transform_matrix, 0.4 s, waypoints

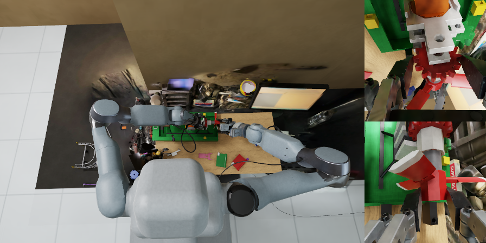R 410 -250 271, 45 49 -75, 87 -4 49, 28. L 411 -170 277, 11 -58 -81, 99 -3 15, 54. Camera 60 -28 1460, 29 0 -96, -3 -100 -1
right matrix: -0.215 0.869 0.446 0.410 0.872 -0.035 0.488 -0.250 0.439 0.494 -0.750 0.271; gripper: 0.028
left matrix: 0.112 0.988 0.108 0.411 0.814 -0.029 -0.580 -0.170 -0.570 0.153 -0.807 0.277; gripper: 0.054

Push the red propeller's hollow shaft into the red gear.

right matrix: -0.216 0.869 0.446 0.410 0.871 -0.035 0.490 -0.237 0.441 0.494 -0.749 0.271; gripper: 0.014
left matrix: 0.113 0.988 0.107 0.411 0.814 -0.031 -0.580 -0.170 -0.570 0.152 -0.807 0.277; gripper: 0.050
